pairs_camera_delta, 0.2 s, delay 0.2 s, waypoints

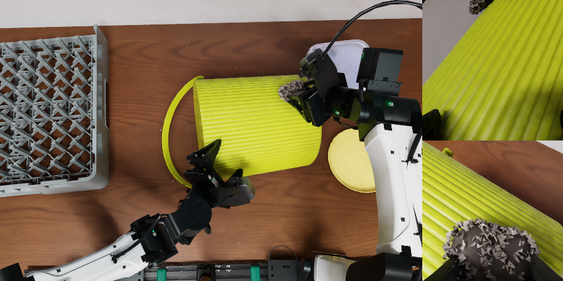R 189 -102 704, -51 -26 82, 75 -60 28, 44. L 36 42 698, 51 -71 49, 51 71 48, 90. Camera 885, 0 -32 -95

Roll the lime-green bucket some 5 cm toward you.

R: position x=-56 y=+14 z=-5 rotation rx=-0.5 ry=-1.0 rz=-2.7 grip=-7 | L: position x=+2 y=+0 z=+0 rotation rx=-0.3 ry=-0.4 rz=+0.3 grip=+1
